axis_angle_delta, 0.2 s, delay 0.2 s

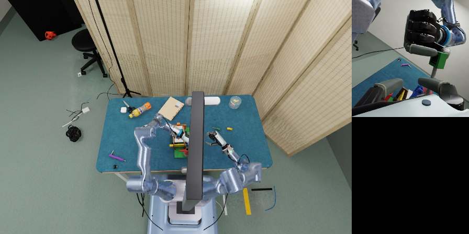R 326 -148 236, -20 98 -1, 81 17 55, 23, tips -6 73 133, -4 120 140, -12 86 85, -30 86 81, -49 91 78. L 342 -120 295, 55 -84 -3, -80 -51 -32, 13, tips -8 76 132, -6 115 139, 5 86 85, 23 87 81, 41 93 78. Camera -154 43 1403, 49 1 -87, -1 -100 -1

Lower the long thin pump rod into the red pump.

right position: 0.0 0.0 0.0; gripper: 2.9; thumb: 0.0 0.0 0.0; index: 0.0 0.0 0.0; ring: 0.0 0.0 0.0; little: 0.0 0.0 0.0
left position: -2.1 0.1 -2.3; rotation: 0.67 -0.45 -0.59 14.0; gripper: 0.0; thumb: 0.0 0.0 0.0; index: 0.0 -0.1 0.0; middle: 0.0 0.0 0.0
